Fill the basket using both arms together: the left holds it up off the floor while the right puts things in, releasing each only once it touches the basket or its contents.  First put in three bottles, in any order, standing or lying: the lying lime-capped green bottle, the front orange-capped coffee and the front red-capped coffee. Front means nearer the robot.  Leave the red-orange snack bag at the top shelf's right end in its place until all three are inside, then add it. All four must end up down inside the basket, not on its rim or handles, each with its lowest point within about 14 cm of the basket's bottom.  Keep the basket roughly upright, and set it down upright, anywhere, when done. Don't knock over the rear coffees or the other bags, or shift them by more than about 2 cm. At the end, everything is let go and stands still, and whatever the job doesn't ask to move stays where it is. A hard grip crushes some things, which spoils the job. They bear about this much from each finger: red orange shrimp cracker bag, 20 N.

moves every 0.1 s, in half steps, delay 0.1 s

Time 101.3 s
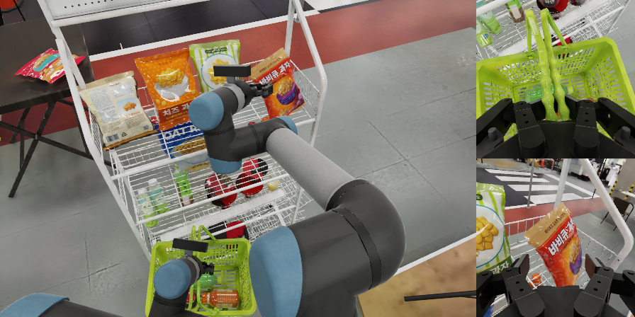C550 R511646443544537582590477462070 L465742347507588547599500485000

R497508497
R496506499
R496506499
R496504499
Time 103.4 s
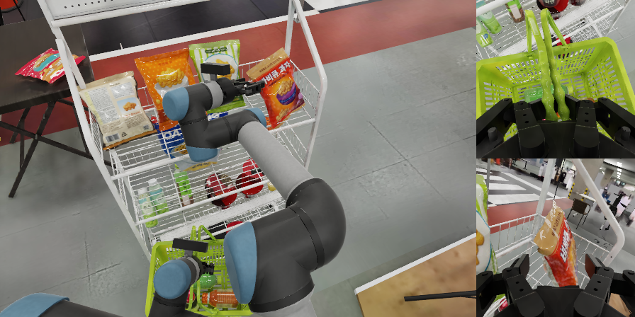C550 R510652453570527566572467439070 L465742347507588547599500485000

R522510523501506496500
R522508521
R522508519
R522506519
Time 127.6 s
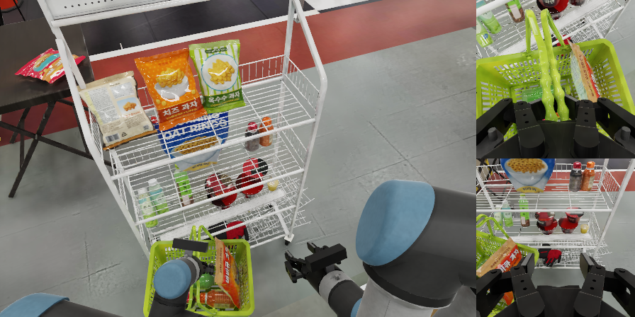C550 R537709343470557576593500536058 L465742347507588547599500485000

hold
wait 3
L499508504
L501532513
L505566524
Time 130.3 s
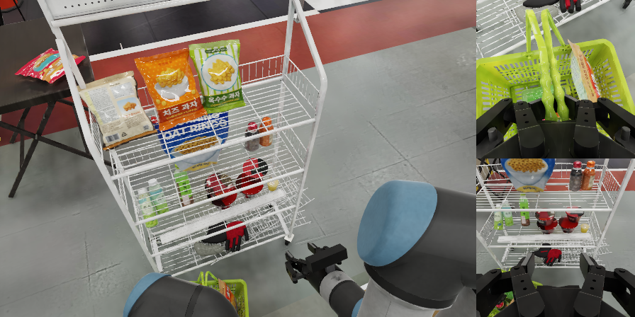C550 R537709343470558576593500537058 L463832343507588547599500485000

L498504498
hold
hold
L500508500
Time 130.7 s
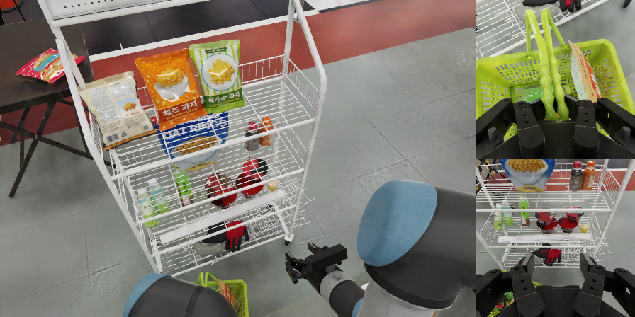C550 R537709343470558576593500537058 L463832342507588547599500485000

L500516500
L500520500
L500524500
L500524500
L500524500
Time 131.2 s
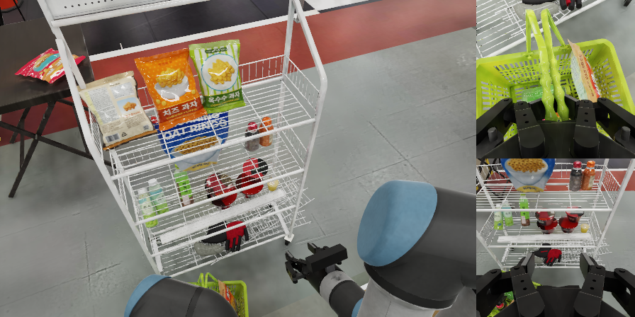C550 R537709343470558576593500537058 L463835342507588547599500485000

L500522500
L500520500
L500518500
L500516500
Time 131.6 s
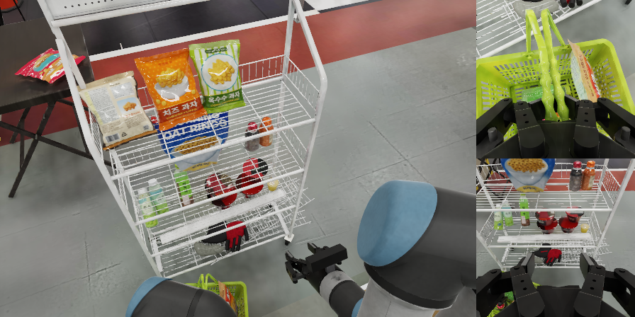C550 R537709343470558576593500537058 L463837342507588547599500485000

L500516500
L500514500
L500514500
L500514500
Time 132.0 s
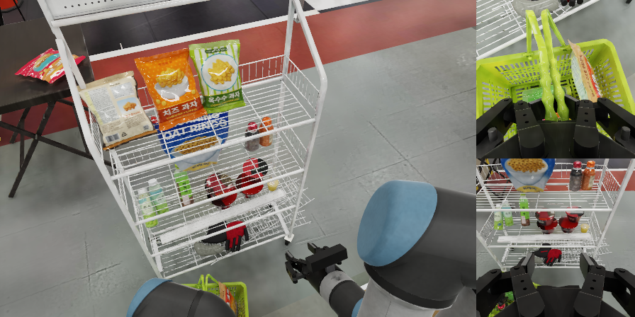C550 R537709343470558576593500537058 L463839342507588547599500485000

L500512498
L500510498
L500510498
L500510498
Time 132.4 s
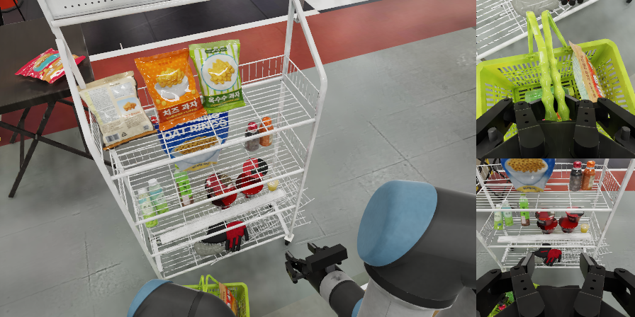C550 R537709343470558576593500537058 L463840342507588547599500485000

L500510498
L500512498
L500512498
L501512496
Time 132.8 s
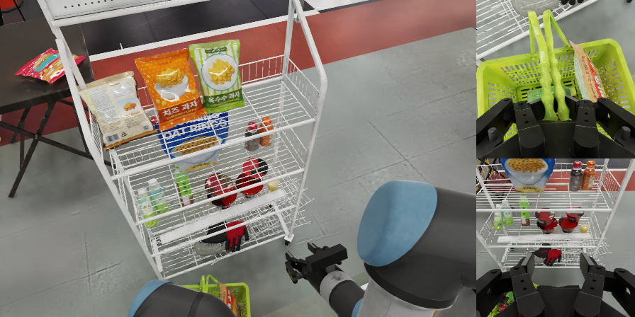C550 R537709343470558576593500537058 L463841343507588547599500485000

L501512496
L501512496
L501512496
L501512496
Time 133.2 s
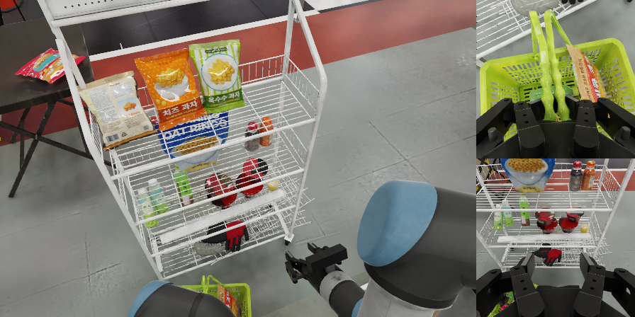C550 R537709343470558576593500537058 L463842343507588547599500485000

L501510496
L501508496
L499506496
L499506494
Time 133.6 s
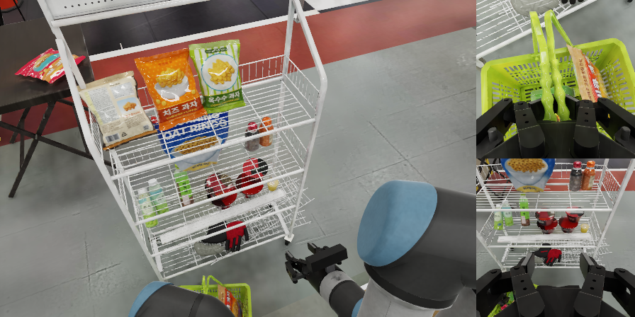C550 R537709343470558576593500537058 L463843343507588548599500485000

L499506494
L499506494
L499504496
hold
hold
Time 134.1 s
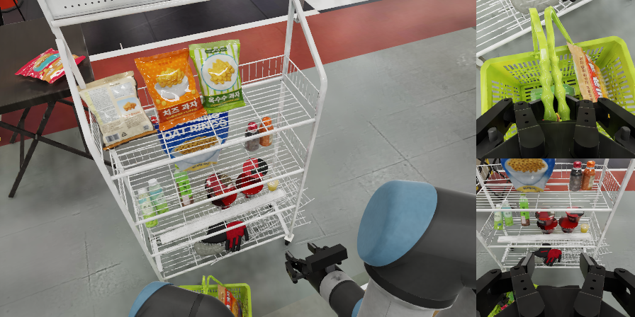C550 R537709343470558576593500537058 L463844342507588547599500485000

hold
hold
L500498500500500500540
L500498500500500500540
L502498500500500500540
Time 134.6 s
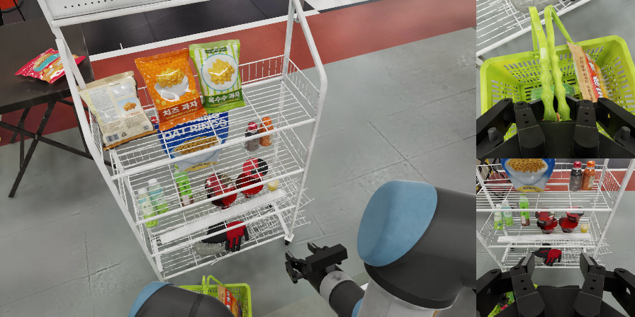C550 R537709343470558576593500537058 L463844342507588547599500485000

L502498500500500500540
L502498502500500500540
L502498502500500500540
L500498502500500500540
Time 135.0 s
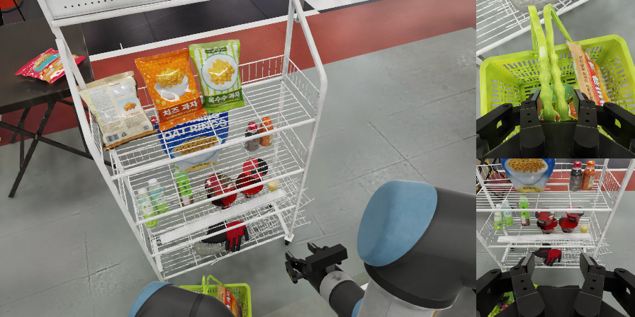C550 R537709343470558576593500537058 L463844342507588546599500485040

L502498502500500500540
L502498502500500500534
L502498502500500500521
L500498502500500500507
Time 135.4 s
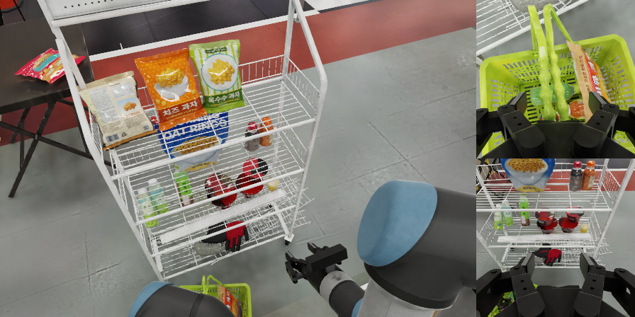C550 R537709343470558576593500537058 L463844342507588546599500485079

L500498502500500500505
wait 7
L498490498
L499478496
L499472496
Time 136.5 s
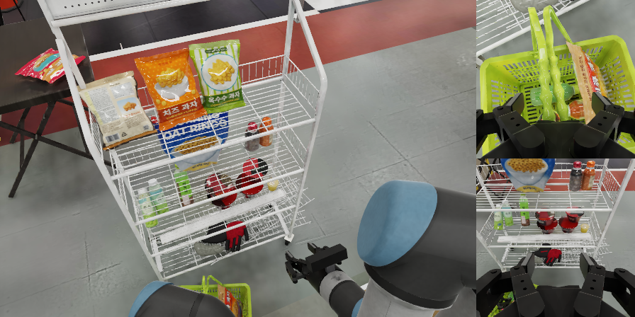C550 R537709343470558576593500537058 L463843342507588546599500485085

L499464496
L499458496
L499454496
L499454494
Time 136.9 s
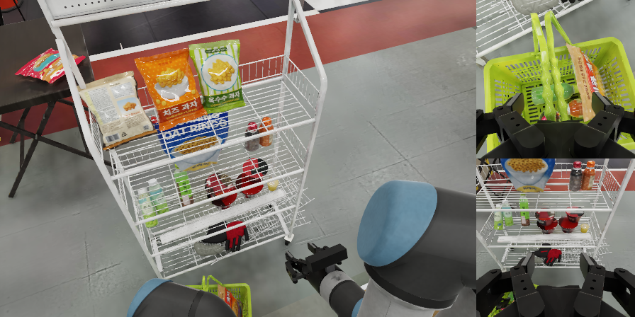C550 R537709343470558576593500537058 L463839341507589546599500485085

L499452494
L499452494
L499450494
L500450492
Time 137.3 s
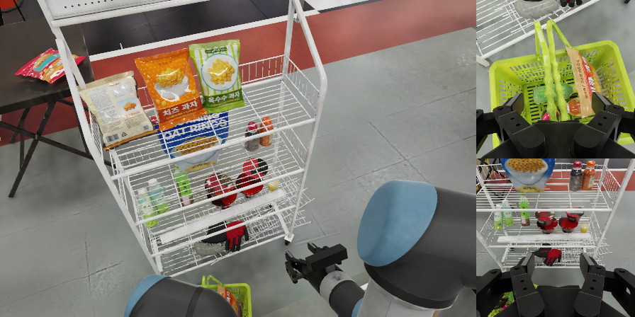C550 R537709343470558576593500537058 L462834340507589546599500485085

L500452492
L500452492
L500452492
L500452490
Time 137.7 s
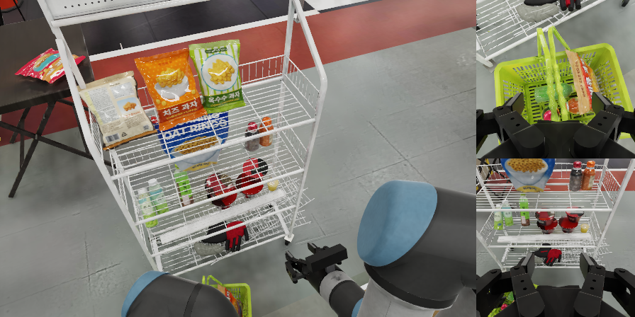C550 R537709343470558576593500537058 L462828339507589546599500485085

L502460492
L503472495
L502482498
L502490500
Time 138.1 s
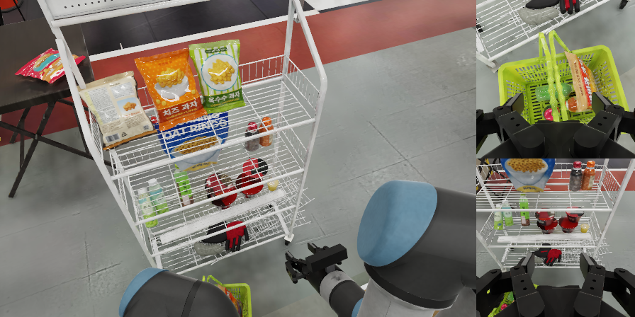C550 R537709343470558576593500537058 L462824338507589546599500485085

L502494500
L502496500
hold
hold
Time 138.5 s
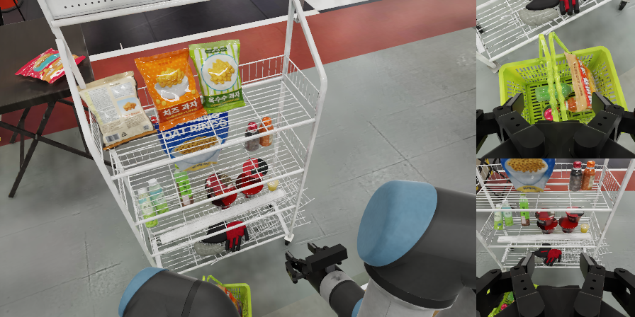C550 R537709343470558576593500537058 L462823338507588546599500485085

hold
hold
hold
hold
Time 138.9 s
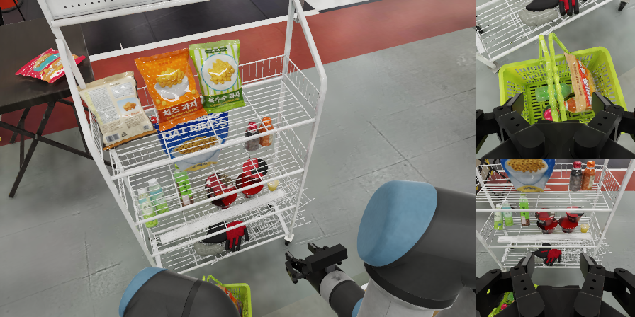C550 R537709343470558576593500537058 L462822338507588546599500485085

hold
hold
hold
hold
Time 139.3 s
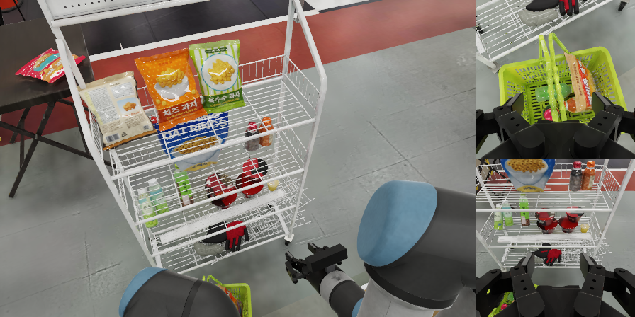C550 R537709343470558576593500537058 L462822338507588546599500485085

hold
hold
hold
hold
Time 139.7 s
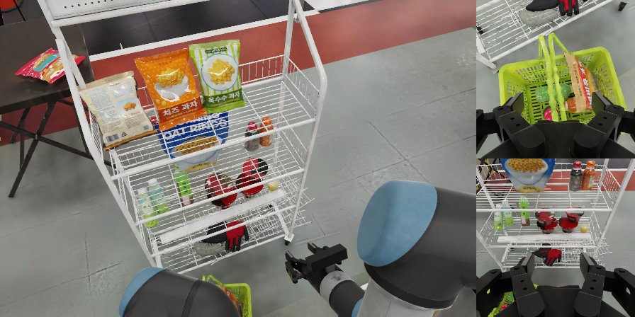C550 R537709343470558576593500537058 L462822338507588546599500485085

done
